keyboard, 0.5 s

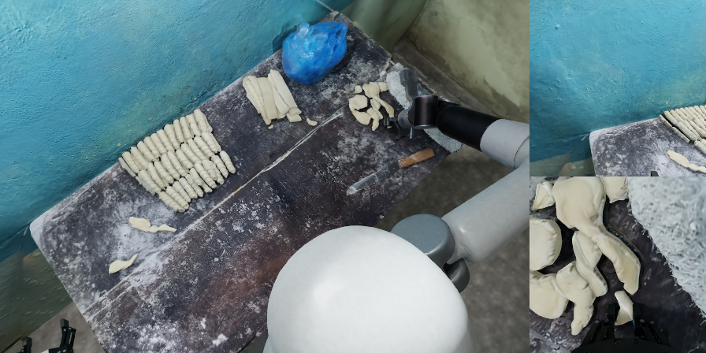R 428 1006 587, 1 91 41, 100 0 -3, 21. L -453 772 -50, -43 28 86, 89 0 45, 69. Camera 1021, 0 93 37, 100 0 0

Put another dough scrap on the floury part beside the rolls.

R> r13 s1 x3
